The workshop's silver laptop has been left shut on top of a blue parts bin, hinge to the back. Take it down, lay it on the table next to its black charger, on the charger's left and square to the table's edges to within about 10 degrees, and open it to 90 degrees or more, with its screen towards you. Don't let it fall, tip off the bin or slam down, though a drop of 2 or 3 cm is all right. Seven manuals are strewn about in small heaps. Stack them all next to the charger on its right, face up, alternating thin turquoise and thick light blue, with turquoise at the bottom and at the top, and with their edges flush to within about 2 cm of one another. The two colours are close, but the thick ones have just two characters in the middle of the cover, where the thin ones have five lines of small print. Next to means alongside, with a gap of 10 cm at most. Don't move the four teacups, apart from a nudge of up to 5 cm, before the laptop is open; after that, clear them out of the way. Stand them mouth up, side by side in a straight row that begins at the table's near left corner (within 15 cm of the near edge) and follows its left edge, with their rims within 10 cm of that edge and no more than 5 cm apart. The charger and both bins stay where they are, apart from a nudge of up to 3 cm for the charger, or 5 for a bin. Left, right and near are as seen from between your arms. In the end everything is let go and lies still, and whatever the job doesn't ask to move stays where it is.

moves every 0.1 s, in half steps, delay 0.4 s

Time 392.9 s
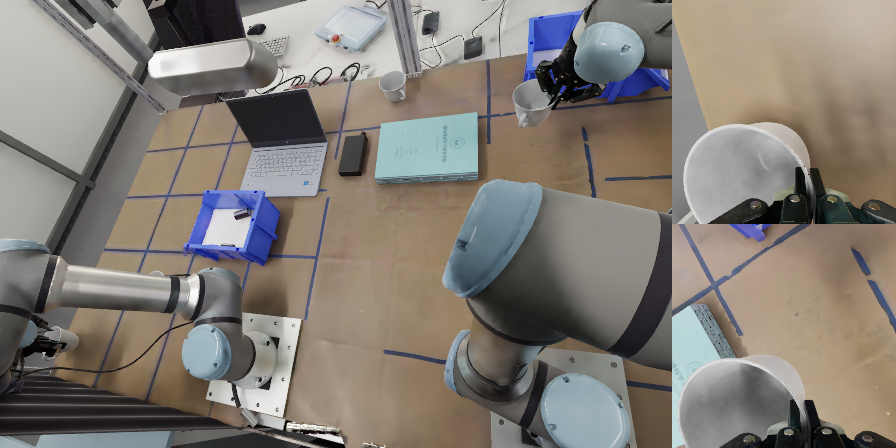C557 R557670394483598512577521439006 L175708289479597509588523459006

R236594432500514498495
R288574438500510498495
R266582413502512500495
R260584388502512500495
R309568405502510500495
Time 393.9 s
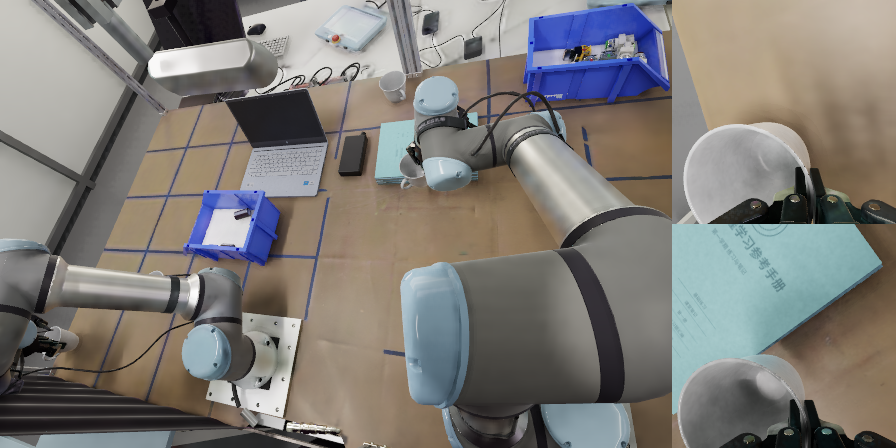C557 R488695380487598513569519430006 L175708289479597509588523459006

R398538394503508504495
R436524429
R465514457
R482508478
R492504489
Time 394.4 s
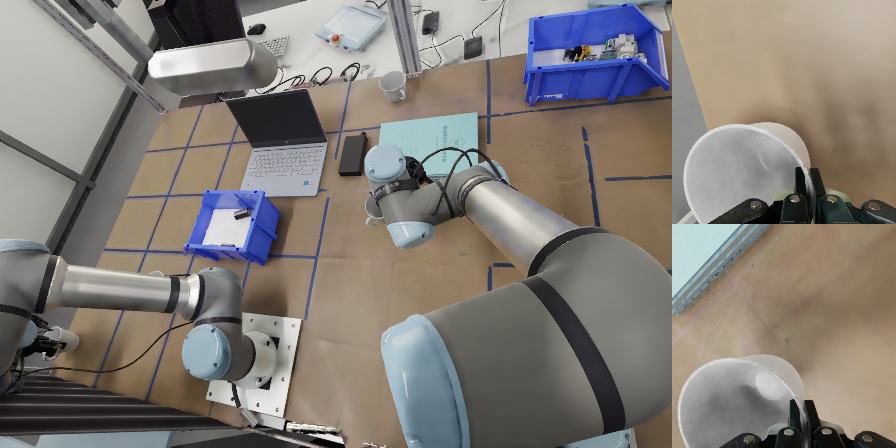C557 R461705360486598516565521427006 L175708289479597509588523459006

R497502494
hold
hold
hold
hold
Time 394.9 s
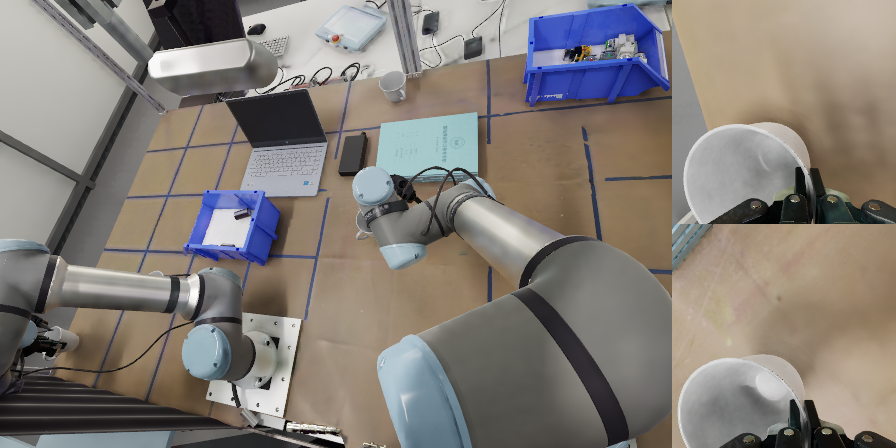C557 R455707353485597517563522426006 L175708289479597509588523459006

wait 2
R500502500 L498504498
R500504500 L495506497
R500506500 L493506497
R500508500 L493508497
R500512500 L495510497
R500514500 L495510497
R500512500 L498510498
R500512500 L498510498
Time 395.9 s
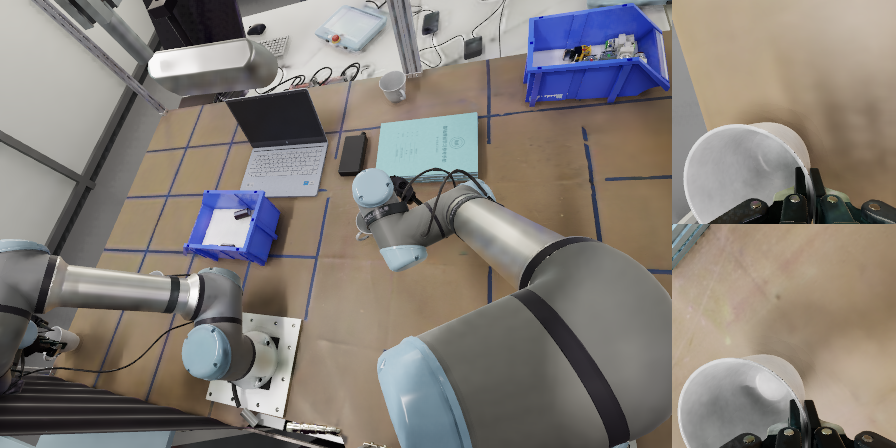C557 R455707353485597517563523426006 L175708289479597509588523459006

R500512500 L498510498
R500512500 L500510498
R500512500 L500510498
R500510500 L500510498
R500510500 L502510498
